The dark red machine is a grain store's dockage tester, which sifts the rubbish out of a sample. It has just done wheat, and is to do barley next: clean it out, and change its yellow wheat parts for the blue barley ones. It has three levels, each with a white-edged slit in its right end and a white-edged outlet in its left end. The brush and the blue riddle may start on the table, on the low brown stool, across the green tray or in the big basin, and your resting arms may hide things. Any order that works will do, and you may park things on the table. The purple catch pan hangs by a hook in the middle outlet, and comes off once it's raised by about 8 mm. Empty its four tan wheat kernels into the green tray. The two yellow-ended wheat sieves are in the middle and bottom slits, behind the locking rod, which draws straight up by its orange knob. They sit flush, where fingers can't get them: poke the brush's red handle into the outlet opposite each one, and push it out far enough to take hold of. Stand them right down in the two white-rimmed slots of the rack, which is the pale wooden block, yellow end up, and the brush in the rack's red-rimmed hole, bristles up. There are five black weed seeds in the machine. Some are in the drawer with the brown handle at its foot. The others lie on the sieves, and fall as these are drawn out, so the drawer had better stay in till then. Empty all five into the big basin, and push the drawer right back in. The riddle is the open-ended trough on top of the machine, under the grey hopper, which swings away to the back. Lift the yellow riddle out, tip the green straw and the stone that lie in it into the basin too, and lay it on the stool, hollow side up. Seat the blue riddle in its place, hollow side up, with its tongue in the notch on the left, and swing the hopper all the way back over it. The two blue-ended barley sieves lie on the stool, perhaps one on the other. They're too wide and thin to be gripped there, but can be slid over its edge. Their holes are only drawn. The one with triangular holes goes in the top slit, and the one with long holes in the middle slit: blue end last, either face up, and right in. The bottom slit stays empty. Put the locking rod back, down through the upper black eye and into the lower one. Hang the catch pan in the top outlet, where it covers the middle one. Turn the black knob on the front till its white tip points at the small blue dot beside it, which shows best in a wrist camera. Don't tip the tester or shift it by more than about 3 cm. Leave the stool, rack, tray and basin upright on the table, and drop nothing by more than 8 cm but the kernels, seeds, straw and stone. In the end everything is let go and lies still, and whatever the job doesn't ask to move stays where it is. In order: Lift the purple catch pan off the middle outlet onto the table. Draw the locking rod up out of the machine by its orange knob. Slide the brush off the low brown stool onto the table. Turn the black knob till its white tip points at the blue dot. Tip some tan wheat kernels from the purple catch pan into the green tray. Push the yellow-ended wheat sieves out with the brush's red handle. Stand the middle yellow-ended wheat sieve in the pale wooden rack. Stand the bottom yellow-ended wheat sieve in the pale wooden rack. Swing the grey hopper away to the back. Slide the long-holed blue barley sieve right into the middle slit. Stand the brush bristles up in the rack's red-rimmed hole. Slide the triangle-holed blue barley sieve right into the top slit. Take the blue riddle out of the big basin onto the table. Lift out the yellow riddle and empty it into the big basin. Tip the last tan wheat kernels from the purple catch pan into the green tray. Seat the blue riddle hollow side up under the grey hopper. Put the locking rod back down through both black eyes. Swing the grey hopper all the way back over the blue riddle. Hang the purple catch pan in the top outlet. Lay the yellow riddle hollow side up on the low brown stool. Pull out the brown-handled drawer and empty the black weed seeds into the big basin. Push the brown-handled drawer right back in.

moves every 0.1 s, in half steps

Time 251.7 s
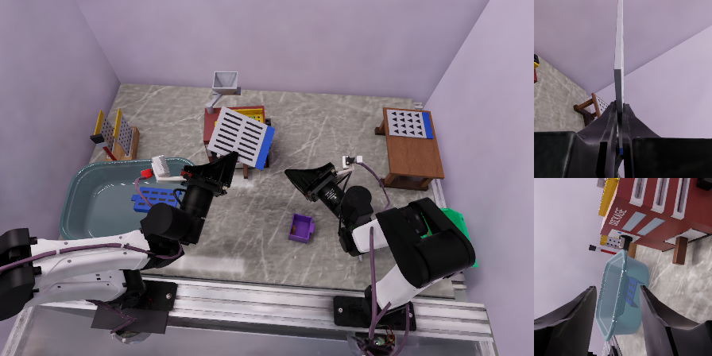C561 R518680355439498579522595520039 L482643344524473593531411466004

R484502534472508536500 L495558527471484457497
R482504534472506534500 L493556525475484457497
R482504534474506531500 L491554523477484456497
R482504534476506531500 L493558523479484458497
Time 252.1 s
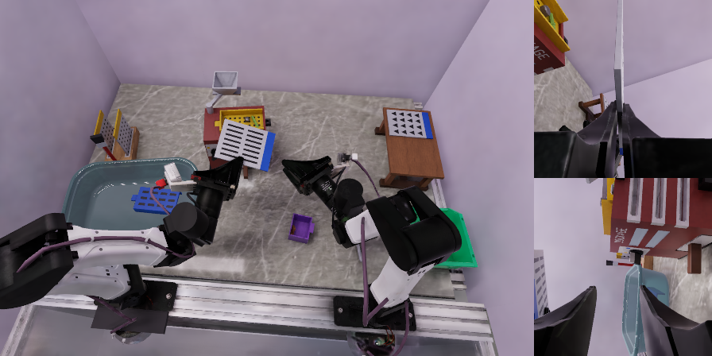C561 R515680362442498582507599508039 L484655349515485598521404482004

R485508524479504523500 L490540517484488466497
R491514509484502514500 L490530513488488469497
R496512500489502507500 L489520511490490471497
R498512498490500503500 L493524513491490475497
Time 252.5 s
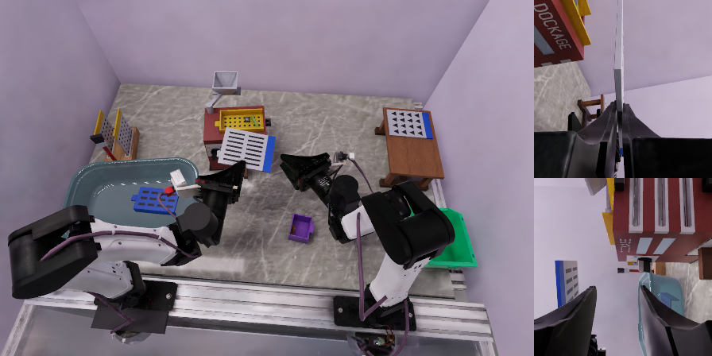C561 R514679364444498583500600503039 L485662351511492599511401490004

R496514497492500501500 L493524513491492479497
R495514495494498501500 L495518511492492483497
R495512495 L495510509494492485497
R495512495 L493508509494492487497
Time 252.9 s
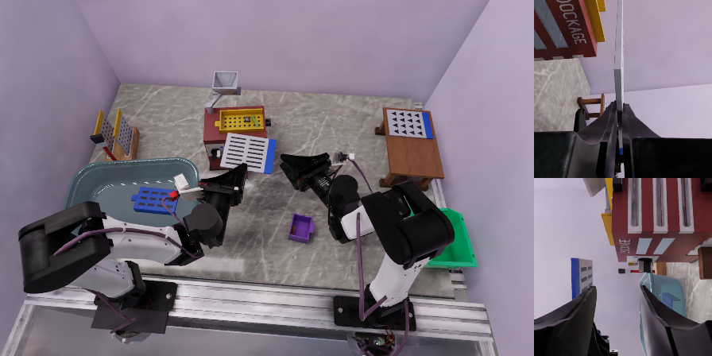C561 R514680364444498583499600501039 L485667351510496599505400495004

R495512495 L495510511495492489497
R498510496 L495508511495492489497
R500508498 L495506511497492490497
R502506498 L493500511499492492497
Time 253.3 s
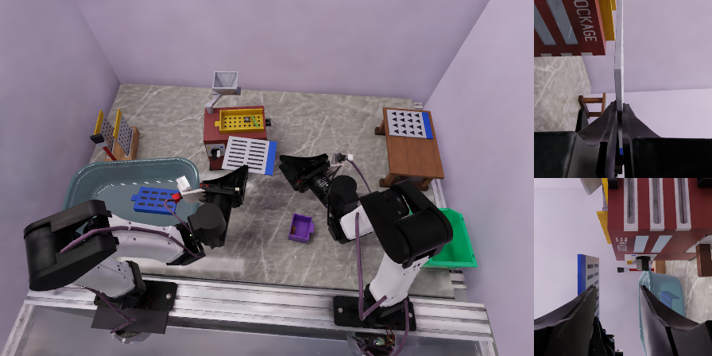C561 R513681364444499583499600500039 L486670352510499600502400499004

R502504498 L493494509501492494497
R502504498 L491490509501492494497
L491486509501492494497
L491486507501492494497
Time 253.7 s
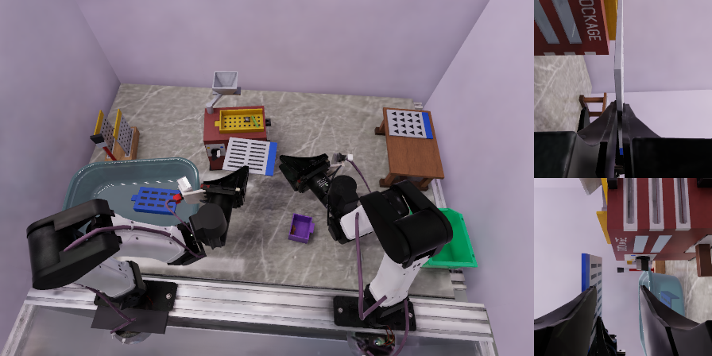C561 R513681364444499583499600500039 L486671352509499600501400499004

L489486507502492496497
L489488507503492496497
L491490505502494498497
L495492505
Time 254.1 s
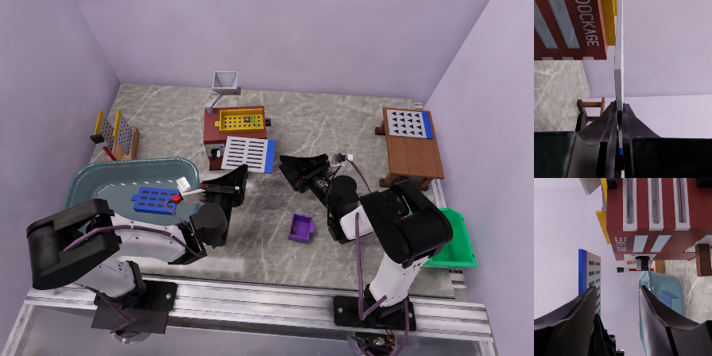C561 R513681364444500583499600500039 L485670352507499600500400499004

L496492502
L498494500
hold
hold
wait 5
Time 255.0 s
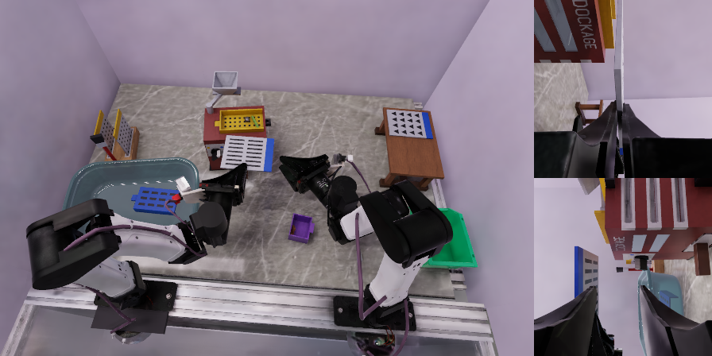C561 R513681364444500583499600500039 L485669353506499600499400499004

hold
hold
hold
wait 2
R504496500490502497500
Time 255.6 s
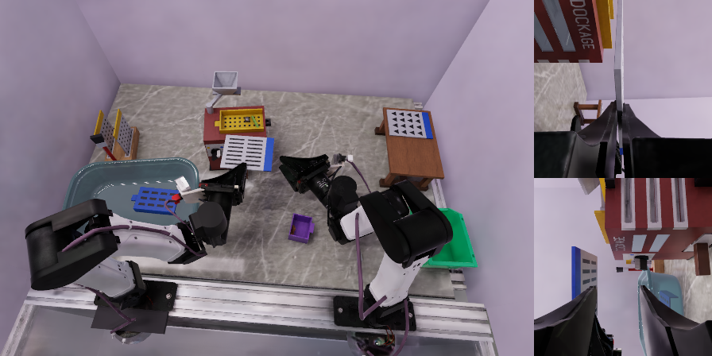C561 R513681364444500583500600499039 L485669353506498600499400499004

R508494501481502492500
R510450501492504497500
R510396501508502503500
R504408503513502505500
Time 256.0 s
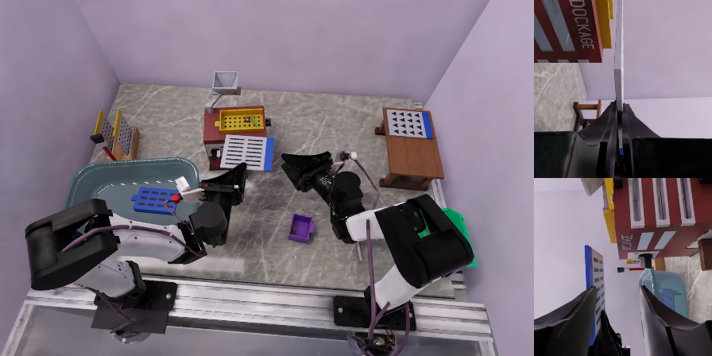C561 R515675363444503583501600497039 L485669353506498600499400498004

R501438508508502503500
R497472508
R499488508
R483482512502504500500
